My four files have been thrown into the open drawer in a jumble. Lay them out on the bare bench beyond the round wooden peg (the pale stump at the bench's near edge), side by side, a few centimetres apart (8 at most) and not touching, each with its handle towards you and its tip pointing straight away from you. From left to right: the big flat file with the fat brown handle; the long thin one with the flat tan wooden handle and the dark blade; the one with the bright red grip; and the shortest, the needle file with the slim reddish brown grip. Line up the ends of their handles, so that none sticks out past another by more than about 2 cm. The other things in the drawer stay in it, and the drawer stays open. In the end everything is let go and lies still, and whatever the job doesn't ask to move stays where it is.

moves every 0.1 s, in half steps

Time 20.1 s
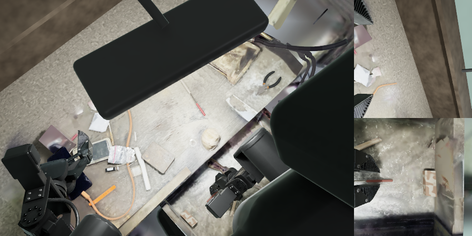C574 R531747256478595478431500572021e603654313 L430666289477557579596500528108e499656190

R502518497
R502516497
R502516497
R502514497
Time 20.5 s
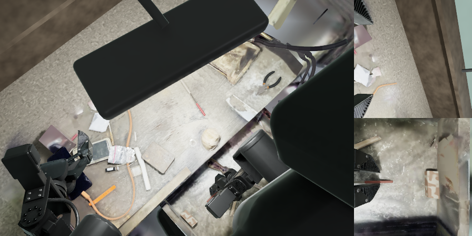C574 R531751255478595478431500572021e603654312 L430666289477557579596500528108e499656190

R501510498
R501504498
hold
hold
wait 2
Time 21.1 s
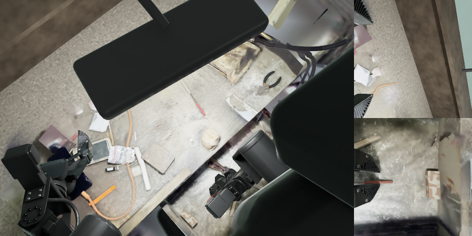C574 R531751255478595478431500572021e603654312 L430666289477557579596500528108e499656190

R501500498500502500479
R500500500500502500479
R500500500500500500486
hold
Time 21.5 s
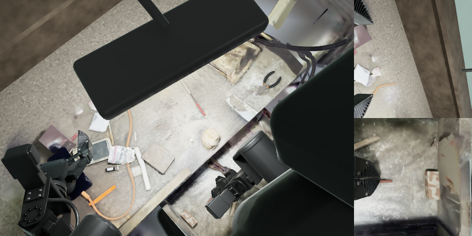C574 R531751255478595478431500572004e603654311 L430666289477557579596500528108e499656190

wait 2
R499470502
R499440502
R496454499
R497486500
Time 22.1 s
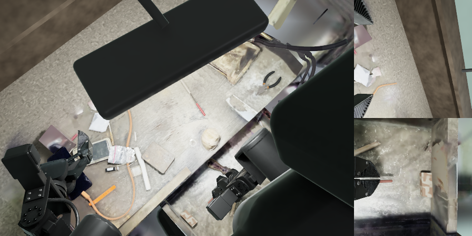C574 R531744254478595478431500572004e603654313 L430666289477557579596500528108e499656190

R502500504
hold
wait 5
R500488507497498500497
R499474514497494500497
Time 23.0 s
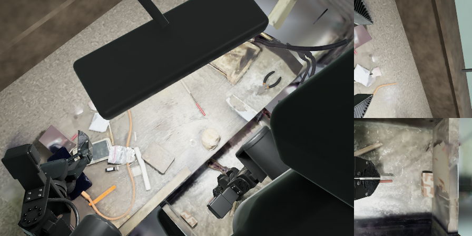C574 R532742256478595477430501571004e603652315 L430666289477557579596500528108e499656190

R496462536493482503497
R497454552490472503497
R497448576495468506497
R495440578494466508497
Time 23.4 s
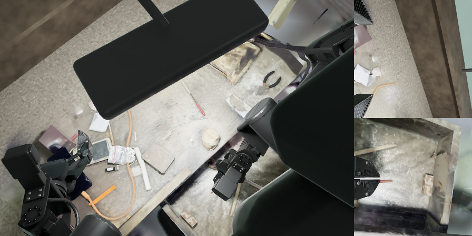C574 R532732264482592466417504556004e603640331 L430666289477557579596500528108e499656190

R500428579497464508497
R499420580501462508497
R498420575504462508497
R497426579505462506497
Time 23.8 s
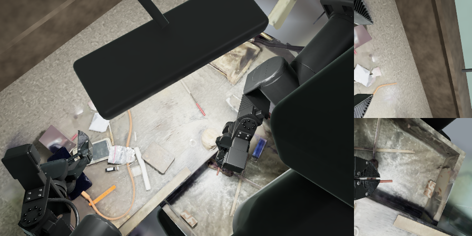C574 R532717278488591460405501531004e604622346 L430666289477557579596500528108e499656190

R494448577504464505497
R490470582505470504497
R493486564504478501497
R491496563502478501497
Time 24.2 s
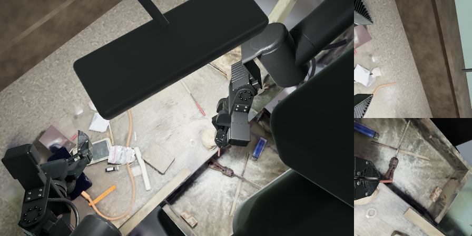C574 R531710291494591459401498510004e604610351 L430666289477557579596500528108e499656190

R492502569499472502497
R491506567502478501497
R490510565502478501497
R494512567498472499497
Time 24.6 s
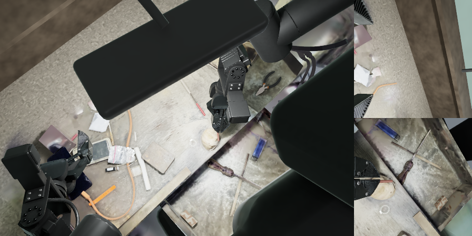C574 R530711303501590457400497491004e601607352 L430666289477557579596500528108e499656190

R493512564501478498497
R491514563501476498497e464514496
R493518564497468498497e450522491
R491516550498480499497
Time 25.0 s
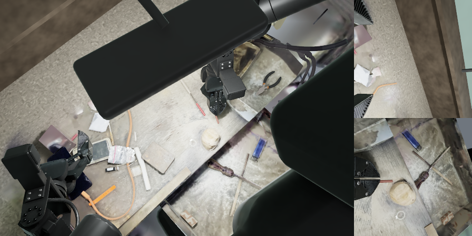C574 R529713316510590457404498472004e592609351 L430666289477557579596500528108e499656190

R495518548500478497497
R499518549498472496497
R497518545498480496497
R500522534498484496497
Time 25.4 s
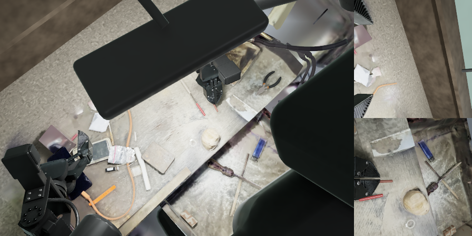C574 R528716325518589458410499457004e581612348 L430666289477557579596500528108e499656190

R500524527498484496497
R501522523498486496497
R502518518500490497497
R502520511500494497497
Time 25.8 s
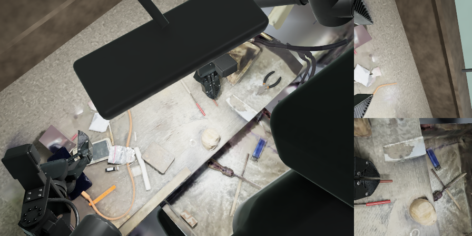C574 R528719330523588459414499449004e572617343 L430666289477557579596500528108e499656190

R502518504
R503518500
R504518501500496500497
R503518502
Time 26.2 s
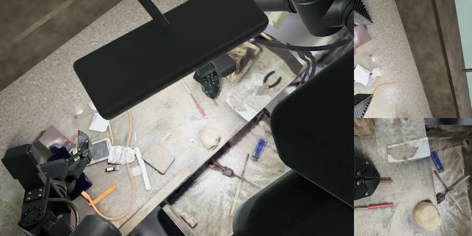C574 R528722331524588459415499448004e568620340 L430666289477557579596500528108e499656190

R500516500500498497497e472528467
R501510498e482522477
R499504492
hold
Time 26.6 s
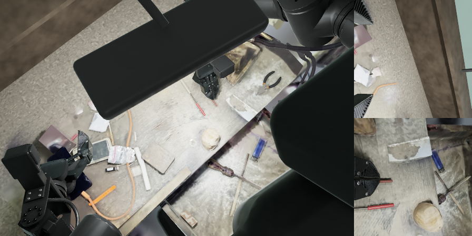C574 R528724331525588459415500447004e565623336 L430666289477557579596500528108e499656190

hold
hold
hold
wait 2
R500500500500498500539
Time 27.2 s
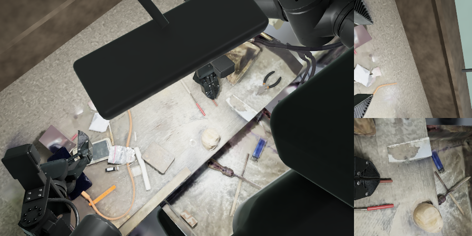C574 R528724331526588459415500447007e565623337 L430666289477557579596500528108e499656190

R500500500500498500539
R496484495500504500531
R493470493500508500513
R483454485500520500500
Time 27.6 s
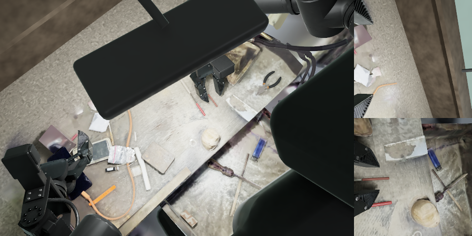C574 R527720329524588458412501452041e571620341 L430666289477557579596500528108e499656190

R470450476501530498500
R474456471501534496500
R477466471501536496500
R486474472501536496500e562490517
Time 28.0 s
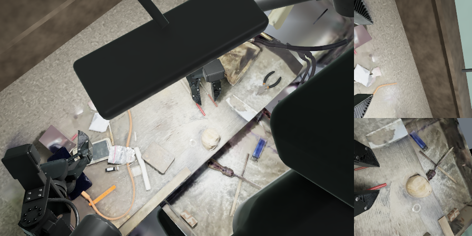C574 R522713323516587454403505477041e583614348 L430666289477557579596500528108e499656190

R490478473502538497500e559494513
R498486472501538496500
R507492473499536494500
R514496478501538496500
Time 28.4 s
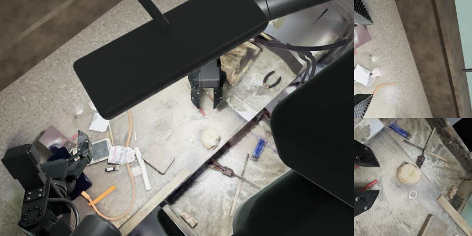C574 R521710318505588452401509506041e595612350 L430666289477557579596500528108e499656190

R519498477501538496500
R528502476499538494500
R529504477499538494500
R532506476499538494500
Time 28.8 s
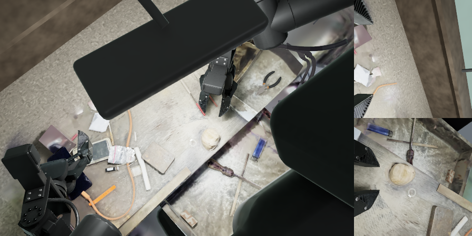C574 R526711314495588452407513534041e606612350 L430666289477557579596500528108e499656190

R530506475499536494500
R529506474499536494500
R527506473500538493500e546516484
R527506470500538493500e543520482
